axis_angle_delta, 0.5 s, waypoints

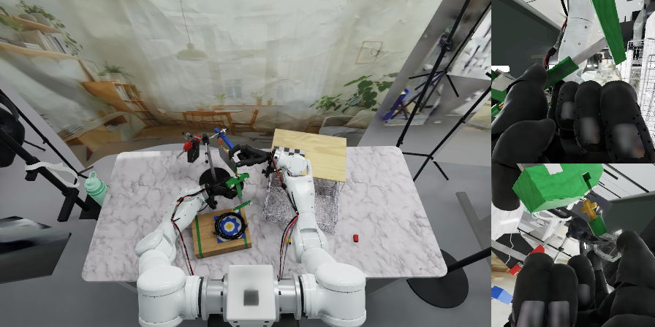R 499 54 386, -55 78 31, -78 -61 14, 31, tips -1 -122 194, 17 -153 191, 11 -119 114, 15 -111 103, 21 -115 96. L 436 44 280, -56 -57 60, 57 -79 -21, 18, tips -24 142 198, -17 157 198, -11 118 119, -7 115 105, 2 117 92. Camera -119 -7 1290, 56 2 -83, -1 -100 -3

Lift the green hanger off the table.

right position: -0.5 -0.2 -0.7; rotation: -0.53 0.11 -0.84 0.2; gripper: 1.8; thumb: 0.0 0.0 0.0; index: 0.0 0.0 0.0
left position: -0.1 0.0 -0.1; gripper: 0.1; thumb: 0.0 0.0 0.0; index: 0.0 0.0 0.0
